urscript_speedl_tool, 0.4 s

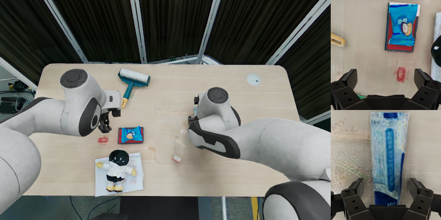R 178 880 272, 0 100 0, 100 0 2, 66. L -235 747 255, 0 100 0, 11 0 -99, 82. Camera 905, 1 93 37, 100 -1 0

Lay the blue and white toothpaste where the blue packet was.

speedl(in_tool([0.000, 0.018, -0.203, 0.01, -0.01, 0.01]), a=5) # right
rq_move(25) # right
speedl(in_tool([0.000, 0.000, 0.000, 0.00, 0.00, 0.00]), a=5) # left
rq_move(9) # left
